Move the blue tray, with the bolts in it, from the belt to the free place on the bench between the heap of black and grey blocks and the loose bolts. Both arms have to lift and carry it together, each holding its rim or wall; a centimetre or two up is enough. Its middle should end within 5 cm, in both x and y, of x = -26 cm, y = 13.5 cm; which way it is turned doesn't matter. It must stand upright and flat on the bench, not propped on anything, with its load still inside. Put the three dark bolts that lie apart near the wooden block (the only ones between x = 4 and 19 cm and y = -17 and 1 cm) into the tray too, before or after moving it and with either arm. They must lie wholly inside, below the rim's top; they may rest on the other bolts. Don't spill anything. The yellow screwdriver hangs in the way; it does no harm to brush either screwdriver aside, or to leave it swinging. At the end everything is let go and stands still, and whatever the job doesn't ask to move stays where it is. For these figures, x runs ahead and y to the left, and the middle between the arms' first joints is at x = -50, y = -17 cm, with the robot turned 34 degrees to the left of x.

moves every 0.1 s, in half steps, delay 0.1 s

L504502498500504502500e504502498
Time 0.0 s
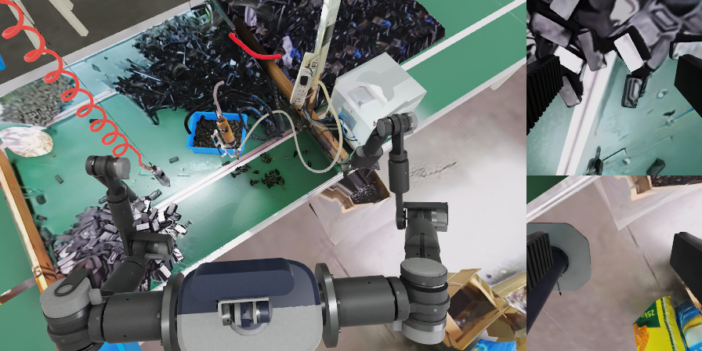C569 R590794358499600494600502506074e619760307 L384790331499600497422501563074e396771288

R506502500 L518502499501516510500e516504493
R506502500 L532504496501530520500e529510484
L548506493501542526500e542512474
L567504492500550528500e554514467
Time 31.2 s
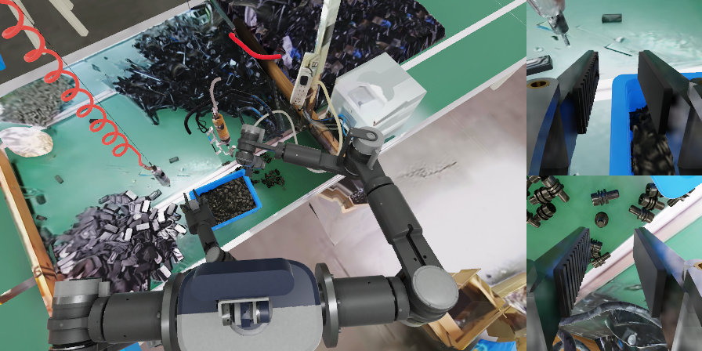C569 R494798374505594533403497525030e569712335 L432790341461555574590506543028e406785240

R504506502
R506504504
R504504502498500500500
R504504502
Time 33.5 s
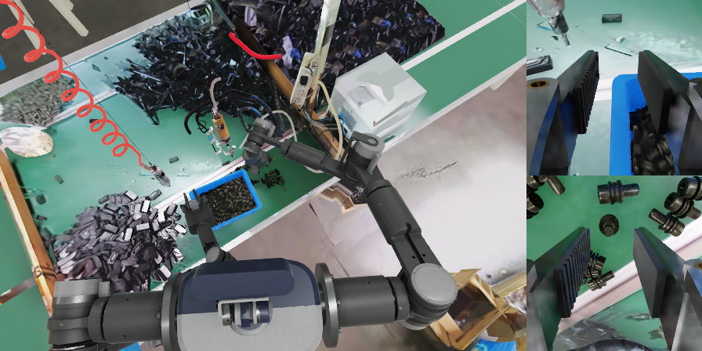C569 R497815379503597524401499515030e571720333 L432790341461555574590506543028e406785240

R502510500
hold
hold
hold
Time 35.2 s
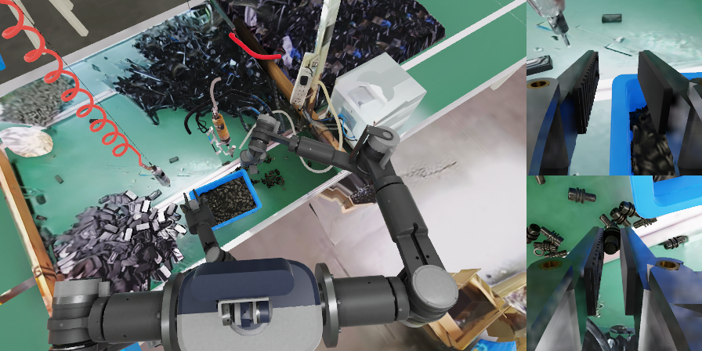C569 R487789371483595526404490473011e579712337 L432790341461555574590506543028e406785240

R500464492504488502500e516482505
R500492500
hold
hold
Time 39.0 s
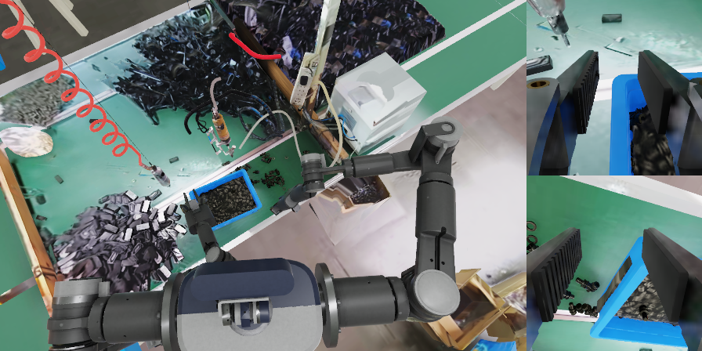C569 R518795334469594514430487430042e623698332 L432790341461555574590506543028e406785240

R615528591497546524500e653510420
R629526585499546524500e648504404
R638522576501544522500e634500395
R639516562503540518500e614494394
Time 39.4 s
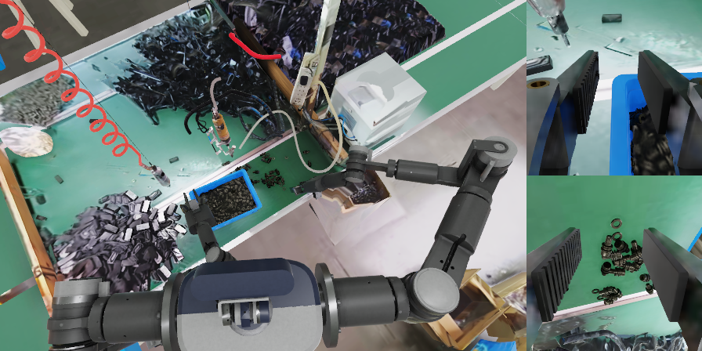C569 R541799352457587525416471455042e651699316 L432790341461555574590506543028e406785240

R626510547505534512500e587492405
R600508532504526508500e562492423
R561504515502514506500e537494452
R528504506e515496479
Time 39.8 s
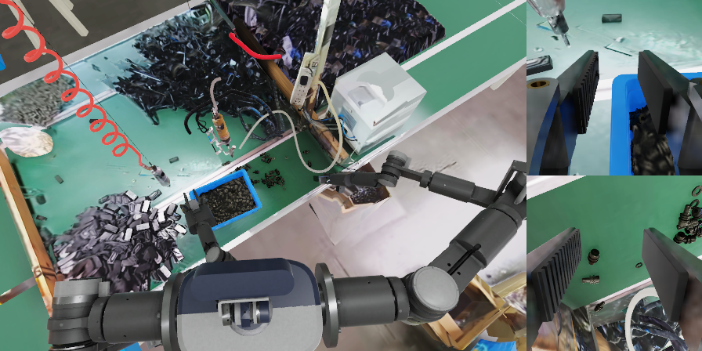C569 R560800360455582536411465470042e666698301 L432790341461555574590506543028e406785240

R510502501
hold
hold
hold
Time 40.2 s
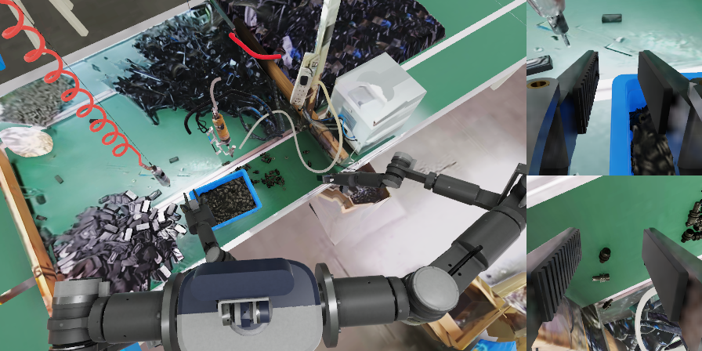C569 R561801360455582536411465470042e667699300 L432790341461555574590506543028e406785240

hold
R497508518504498496500e491510514
R486528565517490487500e468534540
R468548614529484478500e440564565
R446560635533482476500e418590574
R431560626531484478500e408598563
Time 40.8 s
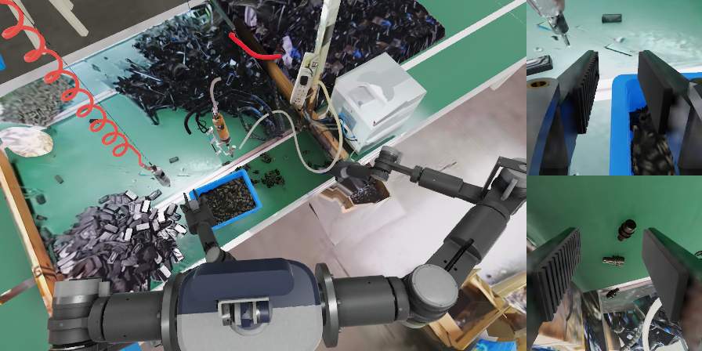C569 R559808379463580547411483459042e659707307 L432790341461555574590506543028e406785240

R434554596525490483500e415590545
R451536553513494491500e443560525
R475516515e475526509
R492504502
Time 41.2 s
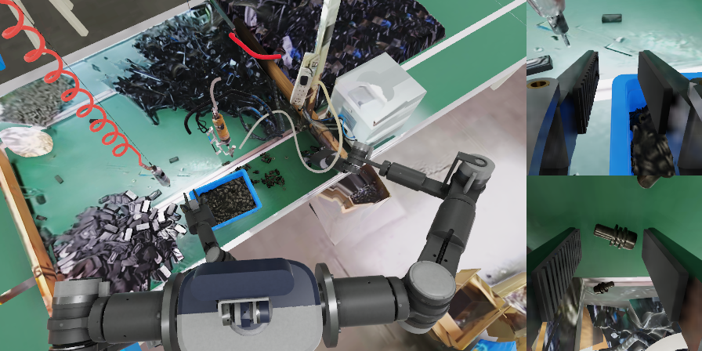C569 R548816397468576556413500451042e645722316 L432790341461555574590506543028e406785240

hold
hold
hold
R500502500500500500466
R500502500500500500466
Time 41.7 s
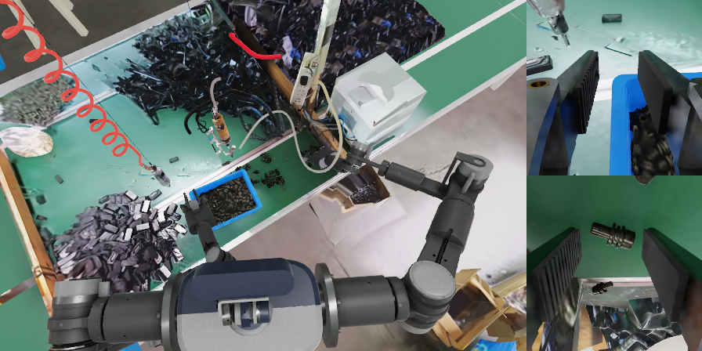C569 R548816397468576557413500451031e645722316 L432790341461555574590506543028e406785240

R500500500500500500477
R502500500502500500484
R502498498500500500484
R500500498500500500484
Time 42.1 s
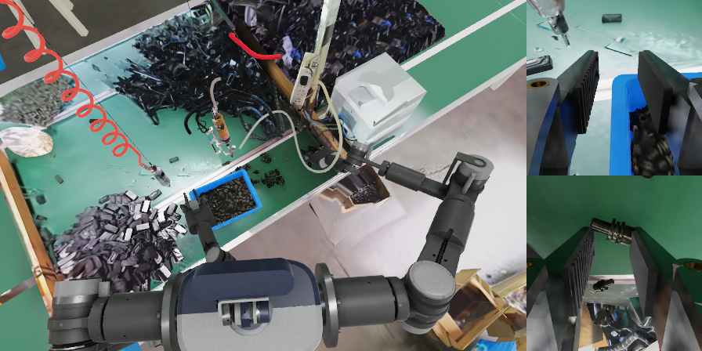C569 R548816397468576557413500451024e645723316 L432790341461555574590506543028e406785240

hold
hold
hold
hold
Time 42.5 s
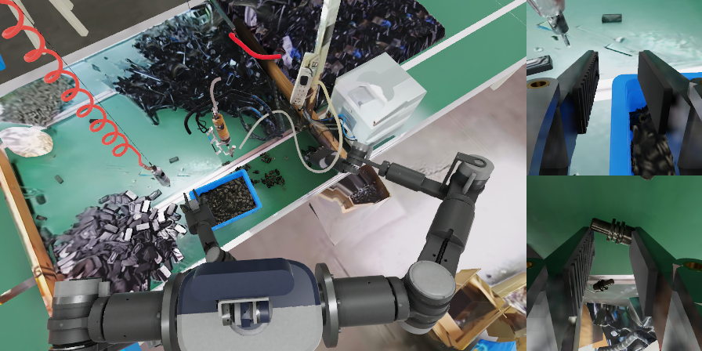C569 R548816397468576557413500451024e647720316 L432790341461555574590506543028e406785240

R511490485496502502490e512482499
R537470444484510505490e539442490
R570452396472518506490e565402476
R590444365468522506490e579384456
R590450363468524506490e573394446
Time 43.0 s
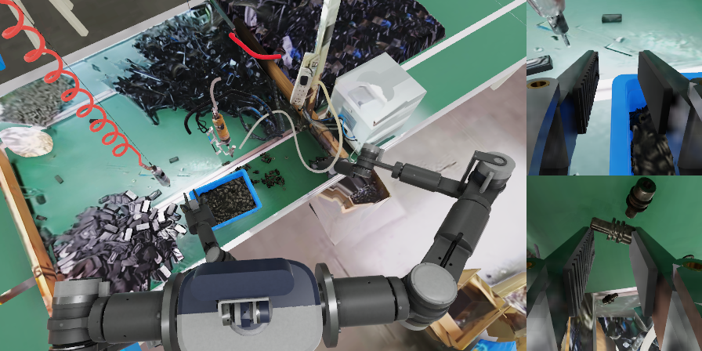C569 R557811379469583546409488461024e653710313 L432790341461555574590506543028e406785240

R561466405480516503490e549430457
R528484468494506500490e519472481
R506496496
hold
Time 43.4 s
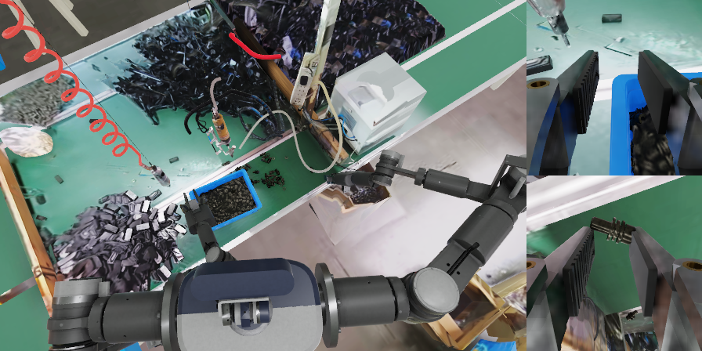C569 R568806362472588538406482472024e662697306 L432790341461555574590506543028e406785240

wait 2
R459496490498496508490e489508511
R354484460491484524490e460532542
R250464420484472539490e422558572
R206440383477468551490e399574578
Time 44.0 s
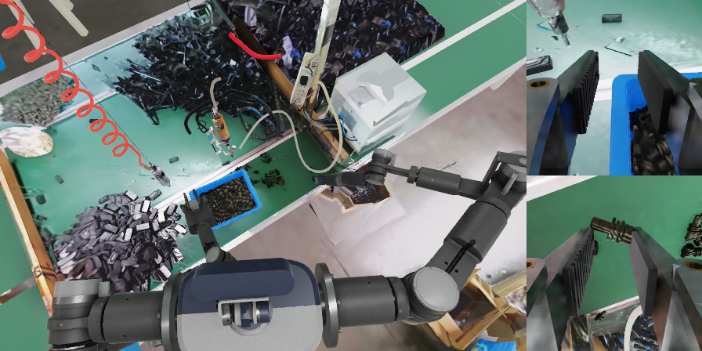C569 R548802357459586532411469467024e657701311 L432790341461555574590506543028e406785240

R235426373477470549490e402572563
R329442408484480531490e430552538
R430474458493492512490e469524516
R486494491
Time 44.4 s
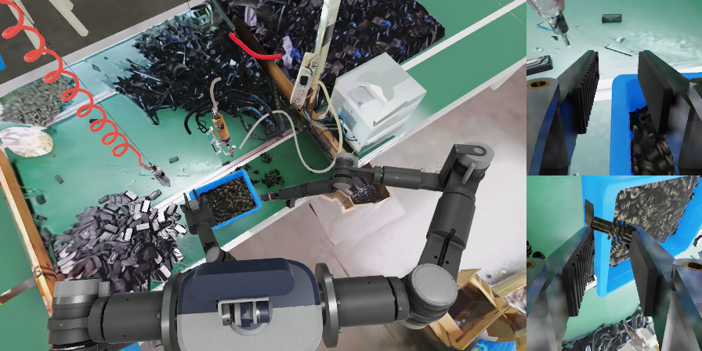C569 R502790336432573511430442458024e641713323 L432790341461555574590506543028e406785240

hold
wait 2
R488502497502496500490e490496507
R464510492510486497490e458482530
R437518482522474493490e419458554
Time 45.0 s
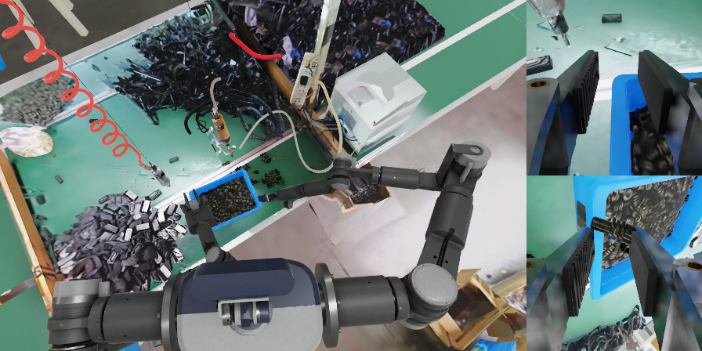C569 R499791335433573510432443454024e634710326 L432790341461555574590506543028e406785240

R419526477533462490490e382434567
R421534480541454484490e356410566
R435538488547450481490e341394553
R452536505551450479490e340388531
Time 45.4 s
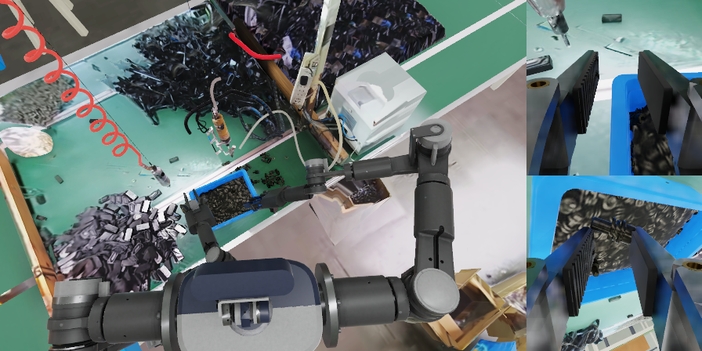C569 R484798332437576511447467422024e610696336 L432790341461555574590506543028e406785240

R469530520549454479490e355394510
R483520525539462480490e384414495
R493510520525476487490e428446492
R497502510510490495490e472478496
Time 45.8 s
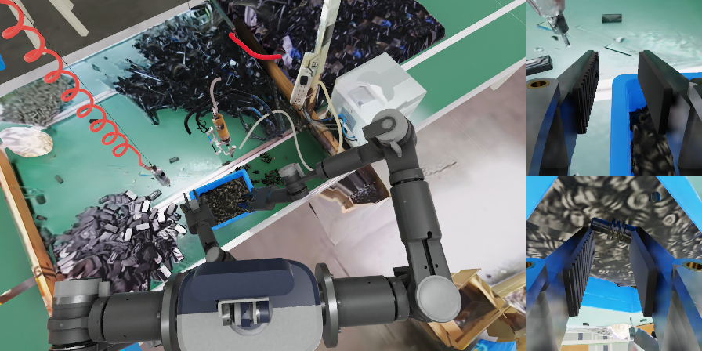C569 R480803337442580517468498405024e587679339 L432790341461555574590506543028e406785240

hold
hold
hold
hold
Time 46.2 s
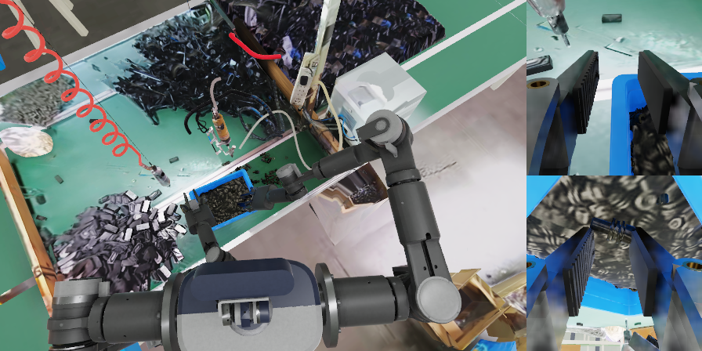C569 R480803337443580517469499405024e585677339 L432790341461555574590506543028e406785240

R500490500500500500520
R500480500500500500520
R500486502500500500517
R500496502e506504500
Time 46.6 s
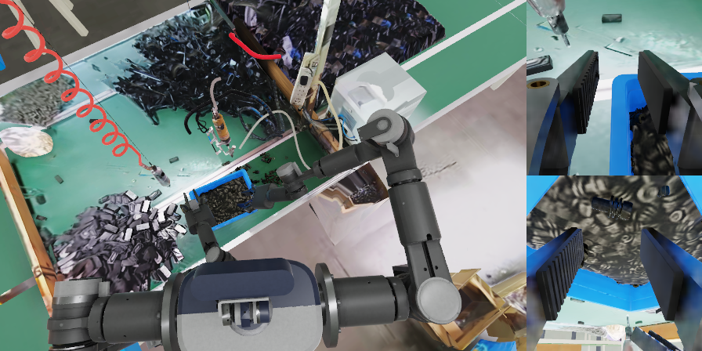C569 R480800338443580518469499405042e585675338 L432790341461555574590506543028e406785240

Re508508502
hold
hold
hold
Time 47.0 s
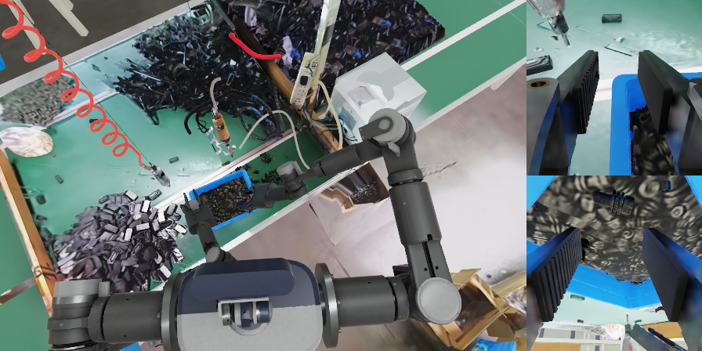C569 R480800338443580518469499405042e586675338 L432790341461555574590506543028e406785240

R500498502500500502500e510506501
R504492508500498508500e526506501
R509486517499498516500e544504502
R521480519497496520500e564506500
R533478514495492522500e582508497
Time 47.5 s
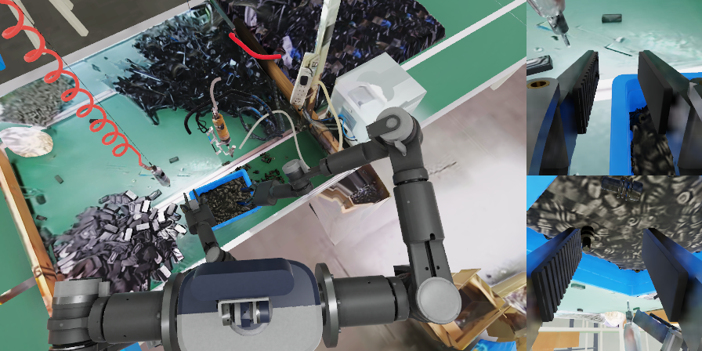C569 R480797340434574515472495404042e594676338 L432790341461555574590506543028e406785240

R548478509493492524500e595508493
R565480492489490523500e601510486
R579482476487486519500e605508480
R592488465485486515500e604506474
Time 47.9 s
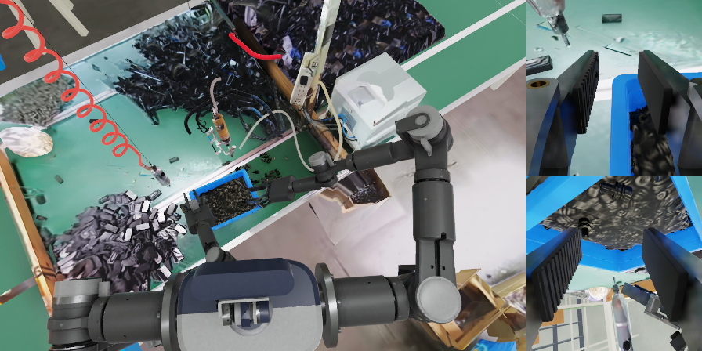C569 R492792337421562502484483403042e613678336 L432790341461555574590506543028e406785240

R597494447485484513500e600510468
R600498439485484509500e594510465
R598502439484486505500e582508465
R585502443486486503500e566506468
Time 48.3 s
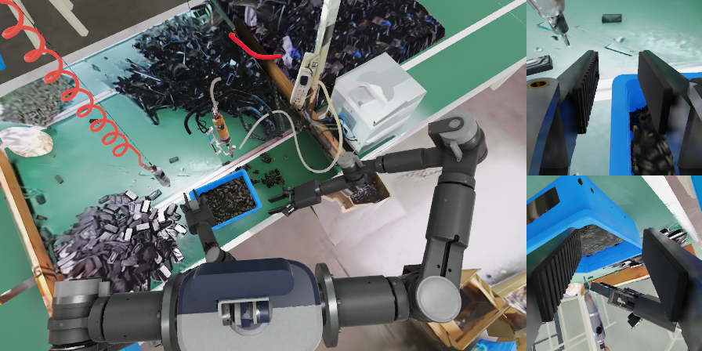C569 R509790325418556486498472404042e630679331 L432790341461555574590506543028e406785240

R567504454490490501500e550504473
R538502474494496500500e529504484
R515500491e512502493
hold
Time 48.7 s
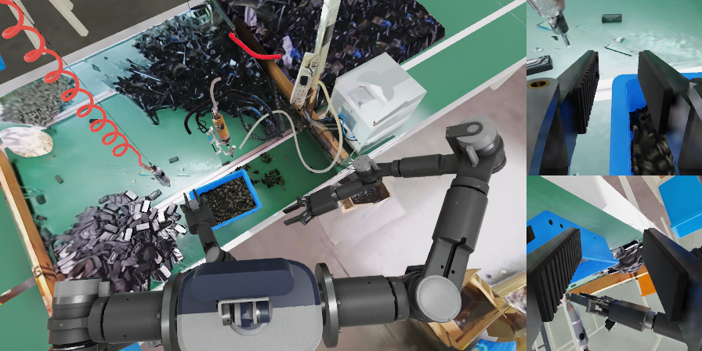C569 R521791316419554477504465406042e639680326 L432790341461555574590506543028e406785240

hold
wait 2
R542530564513504487500e498480498
R652574717542514458500e488428493
R622550675534510468500e488440495
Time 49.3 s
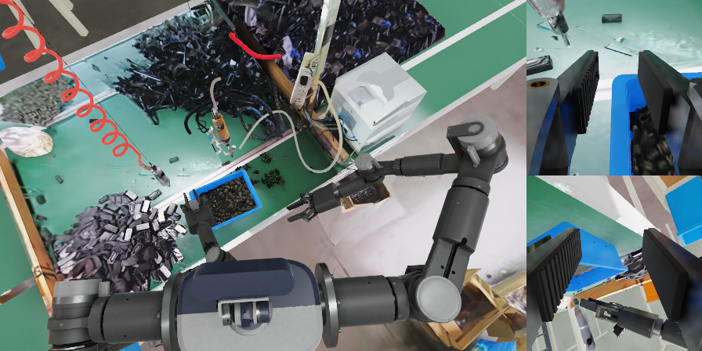C569 R536800336427567488496478403042e639675325 L432790341461555574590506543028e406785240

R660510711540514462500e487428489
R687494731544516458500e485422485
R603482628525508477500e493456490
R519492525506500494500
